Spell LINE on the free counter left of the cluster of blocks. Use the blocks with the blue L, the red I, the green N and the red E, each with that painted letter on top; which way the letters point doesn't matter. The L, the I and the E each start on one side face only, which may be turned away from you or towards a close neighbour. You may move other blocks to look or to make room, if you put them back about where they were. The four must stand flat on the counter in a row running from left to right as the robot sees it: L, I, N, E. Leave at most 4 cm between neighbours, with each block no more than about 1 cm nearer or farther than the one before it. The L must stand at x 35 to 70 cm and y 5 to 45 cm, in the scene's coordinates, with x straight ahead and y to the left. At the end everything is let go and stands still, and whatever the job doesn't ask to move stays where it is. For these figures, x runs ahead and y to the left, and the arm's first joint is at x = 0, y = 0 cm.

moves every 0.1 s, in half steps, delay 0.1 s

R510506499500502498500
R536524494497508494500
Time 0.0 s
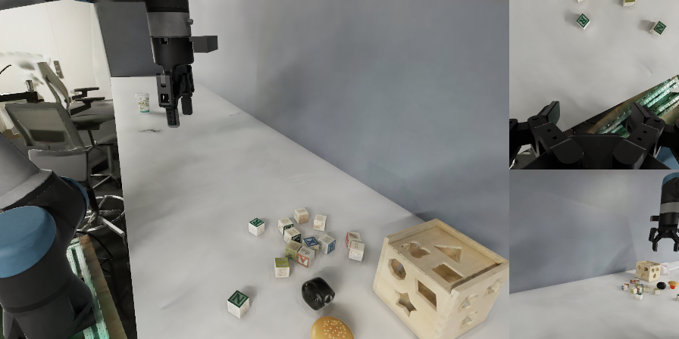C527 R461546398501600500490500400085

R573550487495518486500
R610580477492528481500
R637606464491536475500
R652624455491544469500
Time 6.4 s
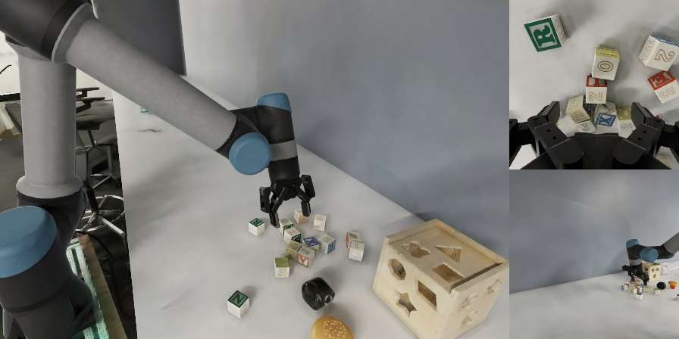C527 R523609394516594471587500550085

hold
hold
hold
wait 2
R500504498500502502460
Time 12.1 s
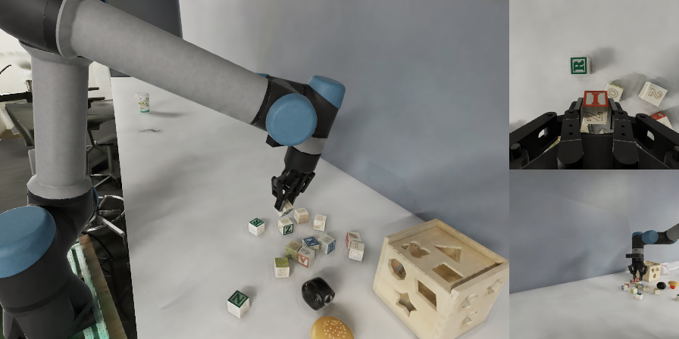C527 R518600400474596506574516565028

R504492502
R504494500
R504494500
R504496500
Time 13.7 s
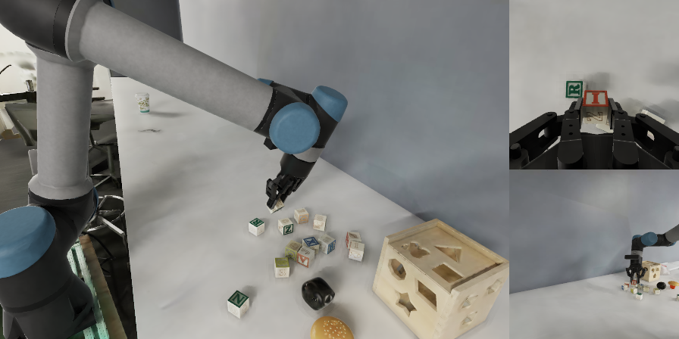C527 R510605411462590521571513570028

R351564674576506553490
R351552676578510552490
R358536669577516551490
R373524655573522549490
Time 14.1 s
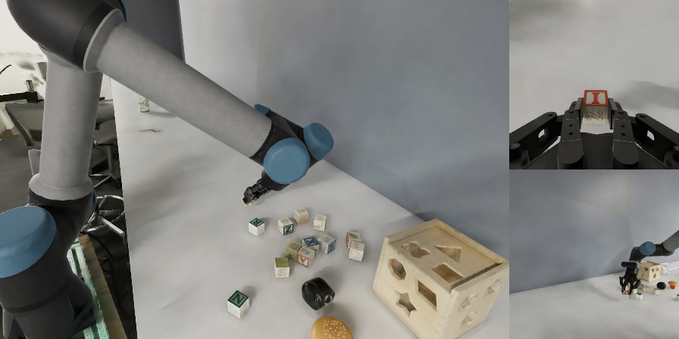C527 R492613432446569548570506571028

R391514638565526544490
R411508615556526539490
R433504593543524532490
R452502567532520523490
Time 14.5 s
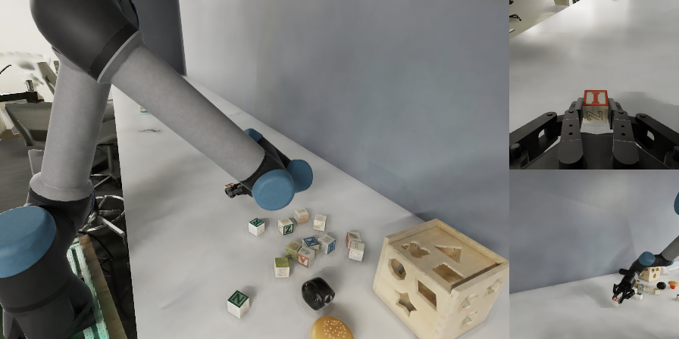C527 R480615448442544569576500564028

R468502541520512516490
R480502524511508509490
R487502513505504506490
R491502507
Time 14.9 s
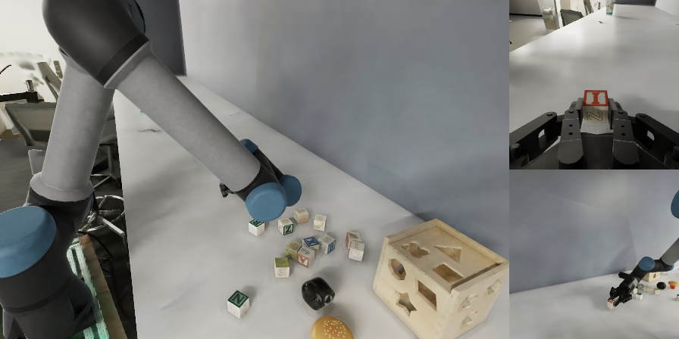C527 R477615453444535575580500560028

R492500503
R494500503
R494500501
R496500500
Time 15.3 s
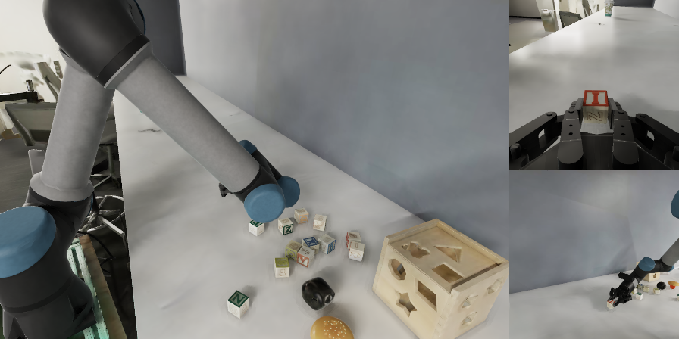C527 R477615453444534575580500560028

hold
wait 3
R502506500502500500490
R504512498
R504518498
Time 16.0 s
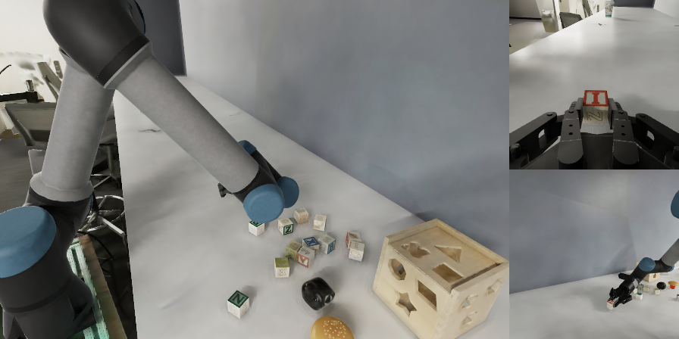C527 R476615453443534575580500560028

R504526498
R504524498
R504520498
R504514498
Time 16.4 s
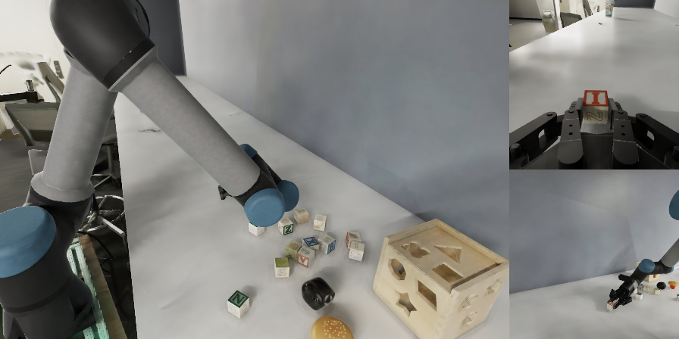C527 R476617453443533575580500560028

R504510498
R504506498502500500516
R504504498502500500516
R502502500502500500516
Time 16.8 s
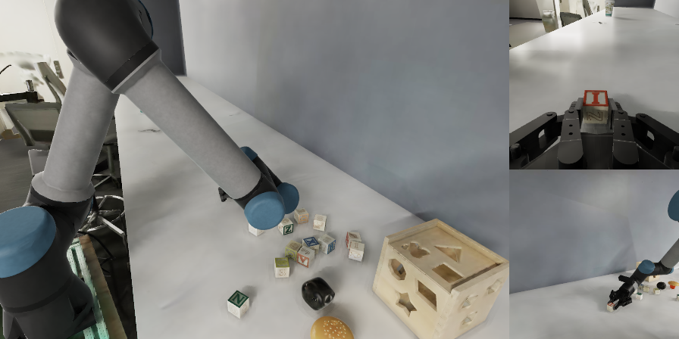C527 R476619453443533575580500560028

R502500500500500500516
R502498500500500500516
hold
hold
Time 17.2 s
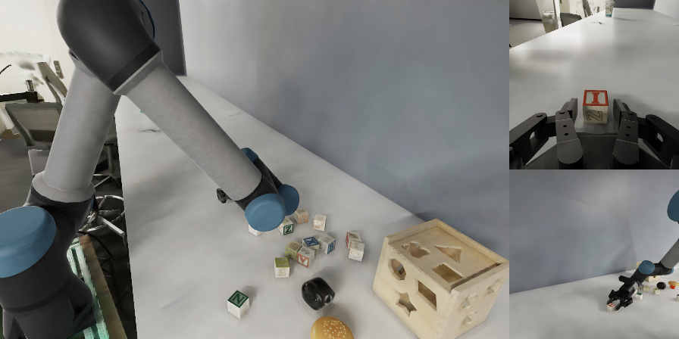C527 R476619453443533576580500560044

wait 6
R500492500
R500484502
R500472502
R500462502
R500456500
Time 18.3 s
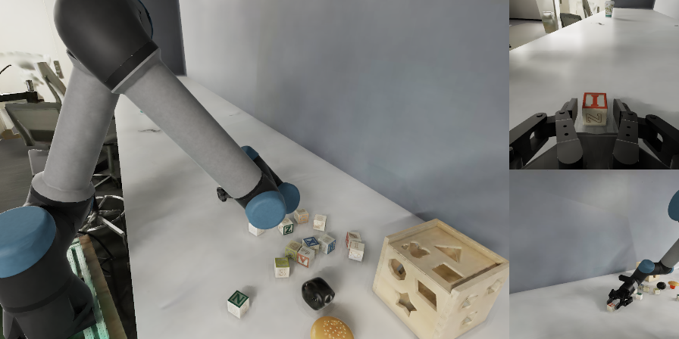C527 R477617453443533576580500560044

R498452500
R498450500
R498460500
R501462494488504499500
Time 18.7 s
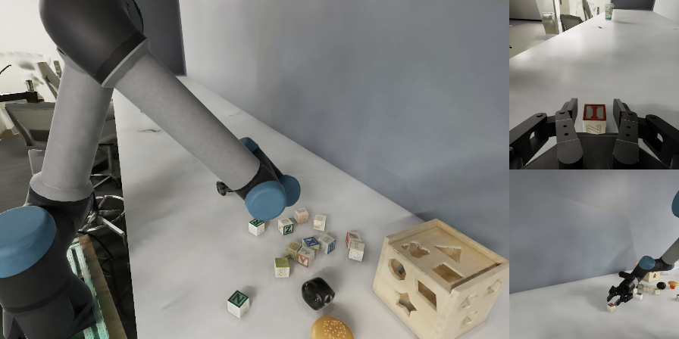C527 R477611453443533576580500560044

R503464488478508498500
R503472488478508498500
R502470484472510497500
R502470482466512497500
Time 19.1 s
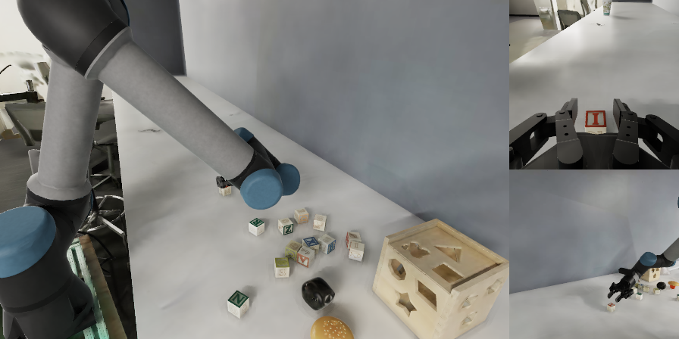C527 R477607452445539574582504558044

R500476484472510497500
R500474482468510497500
R500472480466512497500
R498478484472510499500
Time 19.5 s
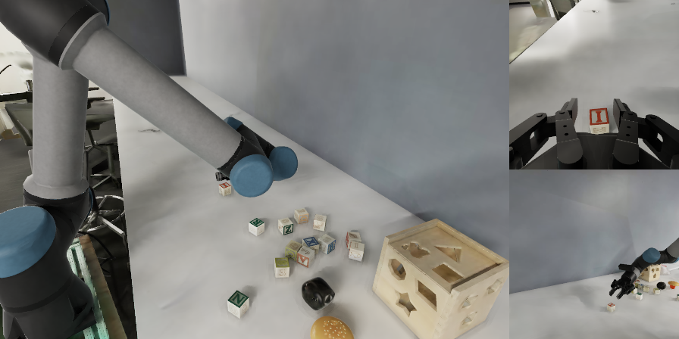C527 R478604450449549571584511553044

R499484488480506498500
R497490494488504499500
R496496498494502499500
hold
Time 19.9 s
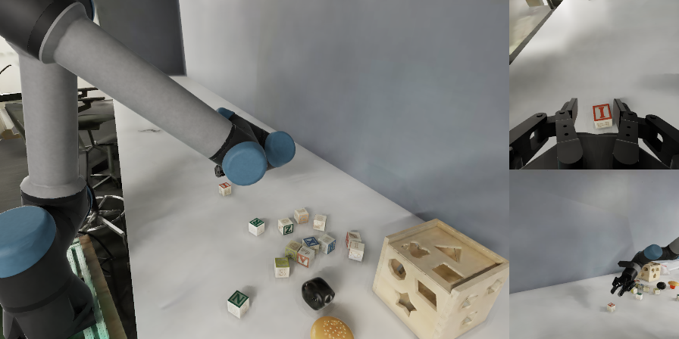C527 R478602448452555568586515549044

R496500500
hold
hold
hold
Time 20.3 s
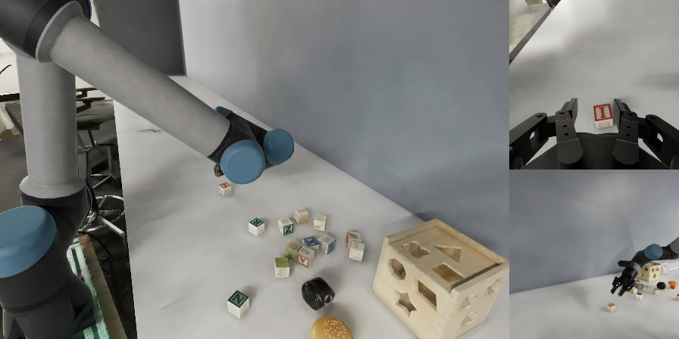C527 R477601448452556567586515549044

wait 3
R505504489496502500500
R519510454486508497500
R538520402469520495500
R562530337451534493500
R580538273433550491500
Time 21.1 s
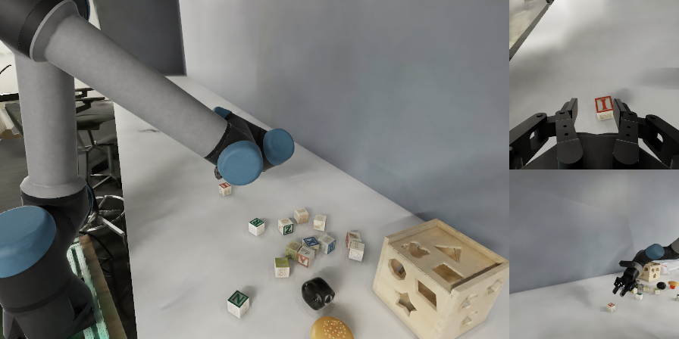C527 R480603441455562565588517544044

R567532304443544492500
R569532262431558491500
R565528222421572490500
R549522270435560490500
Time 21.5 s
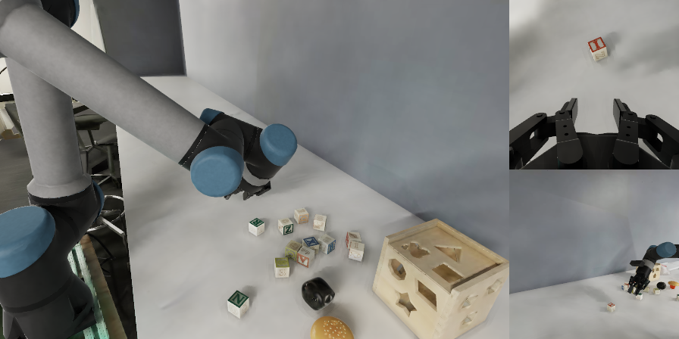C527 R489607415471580553596522519044

R543516230427574489500
R529508208421586490500
R519502265437570490500
R505494248433578491500
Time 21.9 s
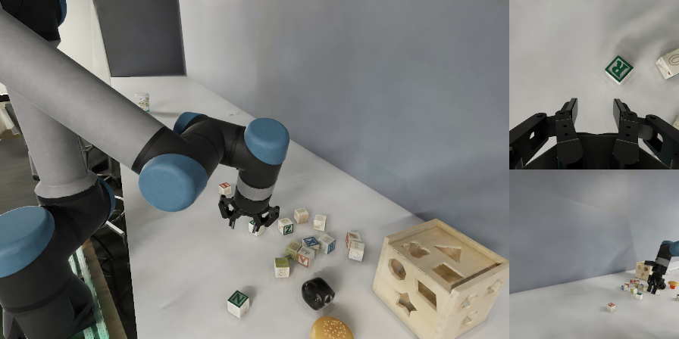C527 R494610382488594532597518483044

R492486258437578490500
R481482271441576490500
R479482311451564491500
R481486371467546493500
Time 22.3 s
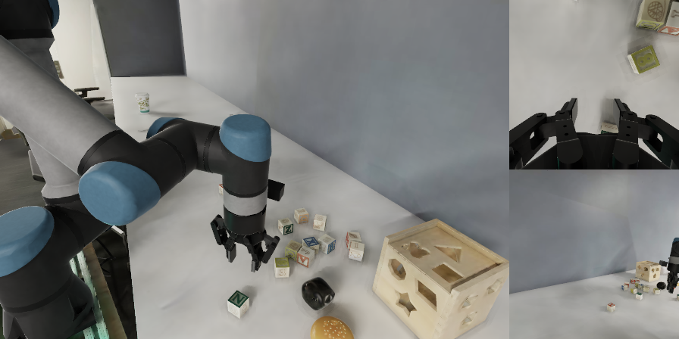C527 R493608355498600509587506451044

R486490423480528496500
R492494459490516499500
R496498478496508500500
R499498488
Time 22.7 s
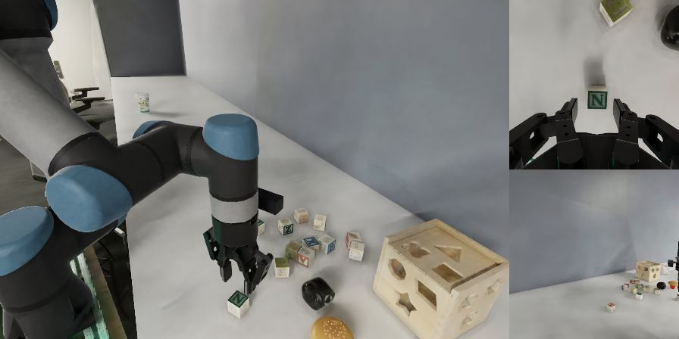C527 R491607346500600501581500441044

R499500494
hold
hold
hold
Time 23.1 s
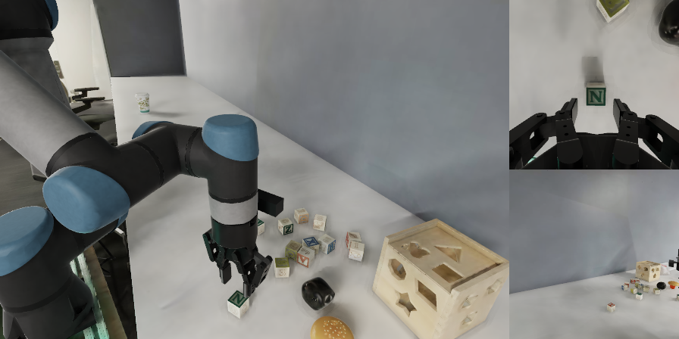C527 R491607345500600501580501440044

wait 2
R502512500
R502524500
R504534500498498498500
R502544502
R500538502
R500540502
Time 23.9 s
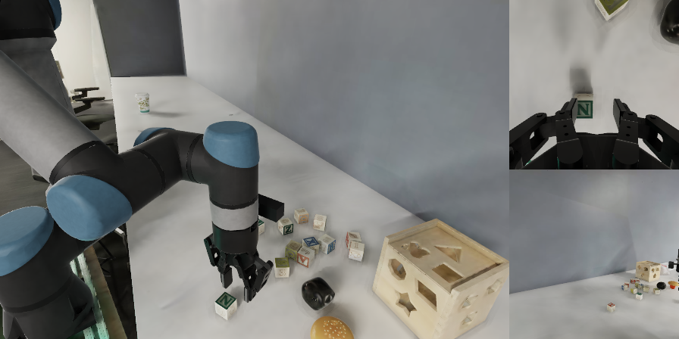C527 R492611345501600500580500440044

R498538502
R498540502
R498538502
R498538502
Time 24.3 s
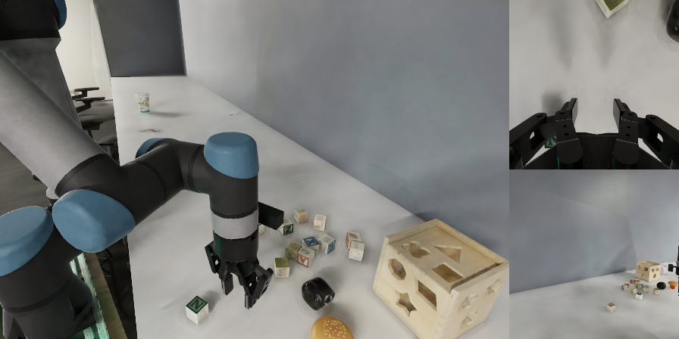C527 R492615345501600500580499440044

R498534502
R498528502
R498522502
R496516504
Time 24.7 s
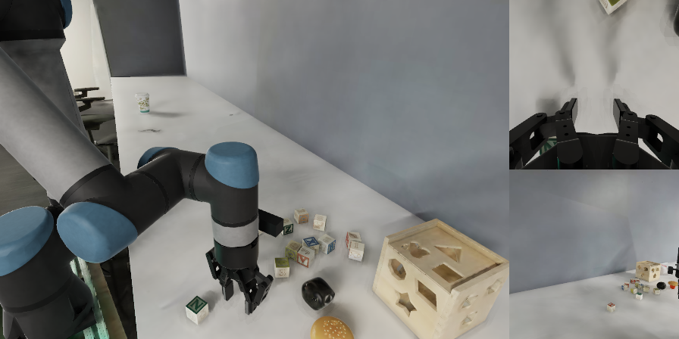C527 R492618345501600500580499440044

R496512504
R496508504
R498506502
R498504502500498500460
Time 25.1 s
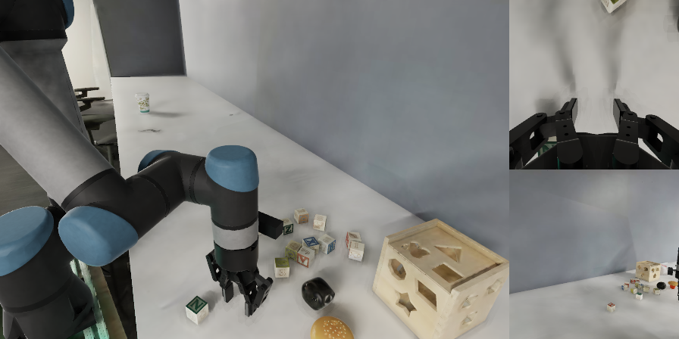C527 R492619345501600500580499441044

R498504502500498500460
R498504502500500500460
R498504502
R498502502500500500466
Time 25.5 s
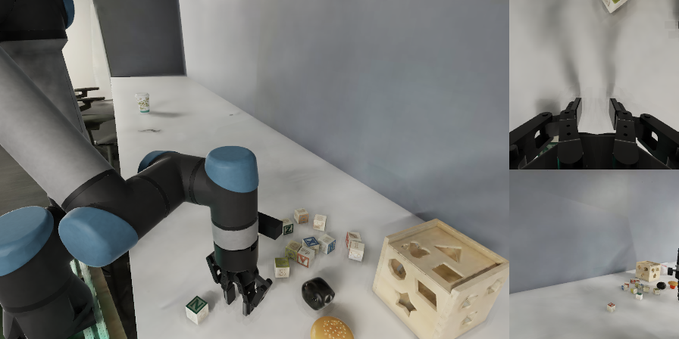C527 R492620345501600500581499441019

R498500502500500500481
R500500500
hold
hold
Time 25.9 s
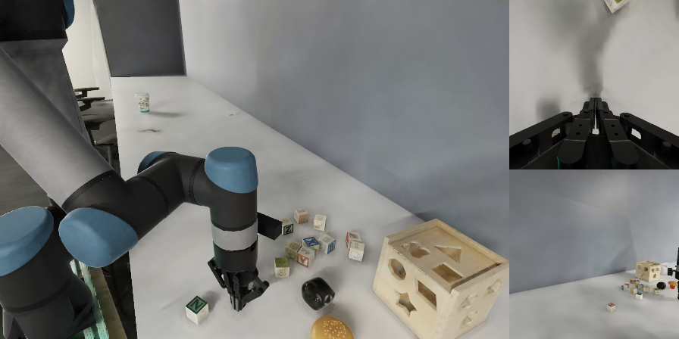C527 R491620345501600500581499441001

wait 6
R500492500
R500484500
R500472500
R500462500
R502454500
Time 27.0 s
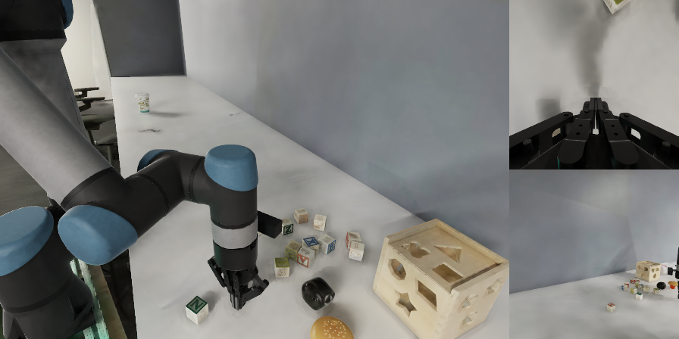C527 R491618345501600500581499441001

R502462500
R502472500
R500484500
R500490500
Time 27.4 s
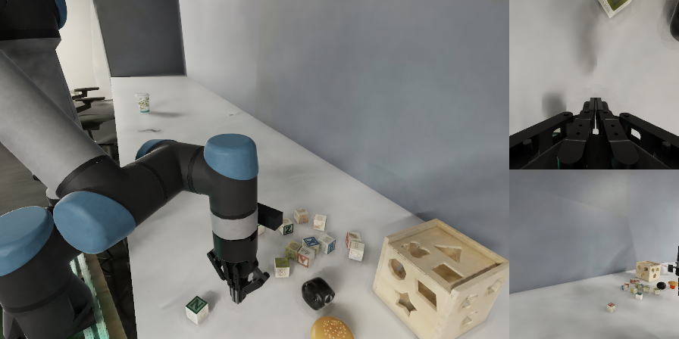C527 R491614345501600500581499441001

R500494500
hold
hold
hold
